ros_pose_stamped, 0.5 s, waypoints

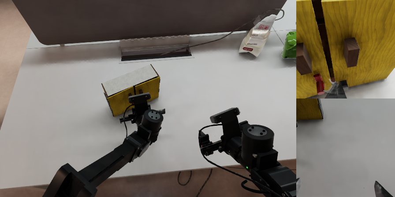R 376 -223 170, 76 21 -61, 26 -96 0, 87. L 536 13 79, 92 13 -36, 14 -99 1, 0. Camera 164 0 748, 51 -3 -86, -6 -100 0
right_pose: {position: {x: 0.3761, y: -0.2227, z: 0.1701}, orientation: {x: -0.891, y: -0.119, z: -0.435, w: 0.061}}
right_gripper: {position: 0.0871}
left_pose: {position: {x: 0.5356, y: 0.0133, z: 0.0787}, orientation: {x: -0.822, y: -0.062, z: -0.564, w: 0.036}}
left_gripper: {position: 0.0000}

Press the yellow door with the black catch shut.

right_pose: {position: {x: 0.3761, y: -0.2227, z: 0.1704}, orientation: {x: -0.890, y: -0.119, z: -0.435, w: 0.061}}
right_gripper: {position: 0.0875}
left_pose: {position: {x: 0.5595, y: 0.0126, z: 0.0750}, orientation: {x: -0.826, y: -0.059, z: -0.559, w: 0.042}}
